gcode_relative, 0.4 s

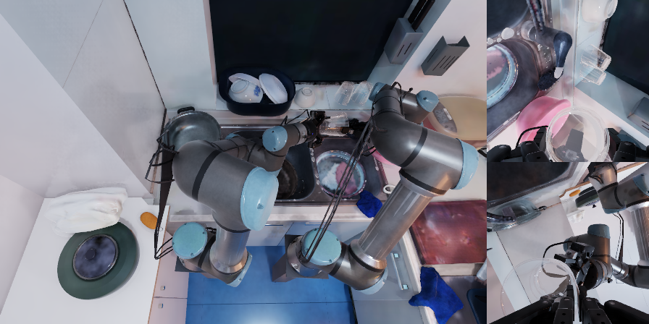R 430 -335 219, -18 98 11, -90 -21 39, 7. L 446 -269 212, 52 -74 -42, 66 5 75, 68. Camera -168 42 1004, 48 1 -87, 4 -100 1

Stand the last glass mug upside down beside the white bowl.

T1 G91 G1 X0.0 Y0.0 Z0.0 A0.0 B0.0 C0.0 S47.3
T2 G91 G1 X-0.1 Y0.0 Z-0.1 A0.0 B0.2 C0.2 S27.1
